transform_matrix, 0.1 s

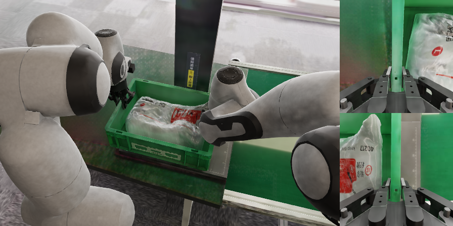R 487 16 162, 23 3 -97, 6 -100 -1, 16. L 463 401 161, 0 0 -100, 7 -100 0, 16. Camera -134 -19 939, 61 22 -76, 34 -94 0
right matrix: 0.970 0.062 0.235 0.487 0.057 -0.998 0.028 0.016 0.236 -0.014 -0.972 0.162; gripper: 0.016
left matrix: 0.998 0.070 -0.001 0.463 0.070 -0.998 -0.004 0.401 -0.001 0.004 -1.000 0.161; gripper: 0.016

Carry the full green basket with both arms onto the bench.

right matrix: 0.970 0.056 0.236 0.484 0.053 -0.998 0.019 0.048 0.236 -0.006 -0.972 0.161; gripper: 0.000
left matrix: 0.998 0.066 -0.001 0.462 0.066 -0.998 -0.005 0.435 -0.001 0.005 -1.000 0.161; gripper: 0.000
